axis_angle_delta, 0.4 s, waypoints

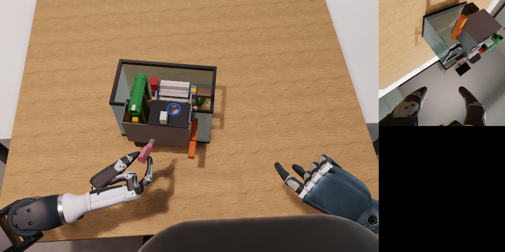R 331 -159 267, 82 41 -41, -11 80 59, 43, tips 11 89 175, 12 147 182, -3 97 122, -22 100 124, -41 101 123. L 377 110 239, 85 -50 13, -47 -86 -21, 14, tips -10 100 174, -10 136 185, 4 98 123, 23 100 124, 41 103 123. Camera 109 34 886, 45 -2 -89, -5 -100 0

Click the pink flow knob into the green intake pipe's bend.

right position: 1.1 -6.3 0.2; rotation: 0.17 0.63 -0.76 11.1; gripper: 4.9; thumb: 0.0 0.0 0.0; little: 0.0 0.0 0.0
left position: 1.0 1.5 0.3; rotation: -0.61 0.13 0.78 11.0; gripper: 0.0; index: 0.0 0.0 0.0; little: 0.0 0.0 0.0
